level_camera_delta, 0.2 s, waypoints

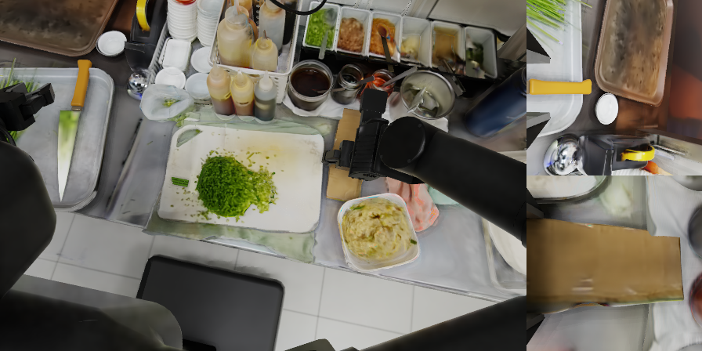R 197 744 262, 4 98 20, 98 0 -20, 85. L -459 594 365, 3 61 79, 100 -1 -3, 47. Camera 753, 0 95 30, 100 0 0

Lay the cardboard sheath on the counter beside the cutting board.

R500500502501500500459 L500500500500500500501
